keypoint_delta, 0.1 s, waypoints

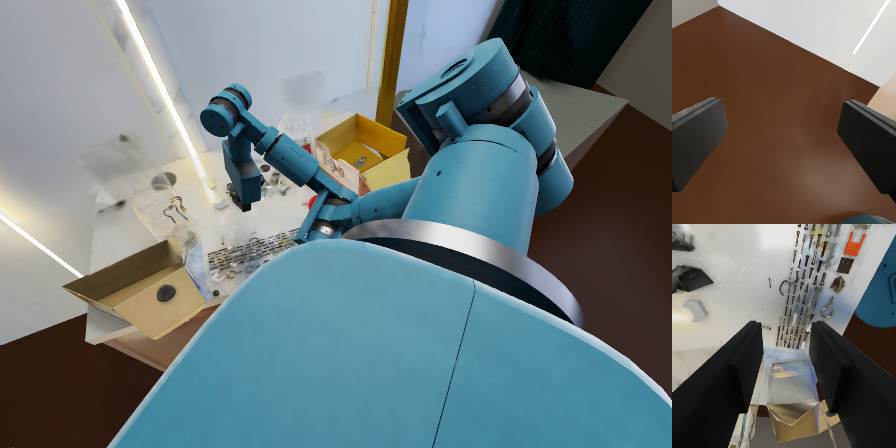R -244 656 543, -17 98 -6, 48 3 -87, 30. L -664 797 -206, -67 67 32, 45 3 89, 72. Base. Head -63 54. Camera 841, 0 81 58, 100 0 0

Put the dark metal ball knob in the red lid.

R463554408488497480489496491 L500500500500501500499500500 B500500501 E501500
